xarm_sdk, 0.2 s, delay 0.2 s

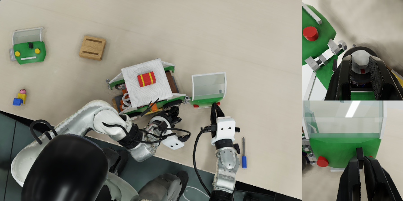R 350 -217 75, 87 45 -20, 46 -89 2, 8. L 309 -103 37, 76 -20 -61, -42 57 -71, 21. Camera 55 -128 928, 28 11 -95, 36 -93 0
right.set_servo_cartesian([349.7, -217.2, 75.4, 173.1, -78.6, 34.1])
right.set_gripper_position(82)
left.set_servo_cartesian([309.4, -103.2, 37.3, -131.0, 20.4, -121.8])
left.set_gripper_position(213)

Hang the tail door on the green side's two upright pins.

right.set_servo_cartesian([348.6, -217.5, 70.8, 174.4, -77.6, 32.8])
right.set_gripper_position(0)
left.set_servo_cartesian([309.3, -103.3, 37.3, -131.0, 20.4, -121.8])
left.set_gripper_position(0)
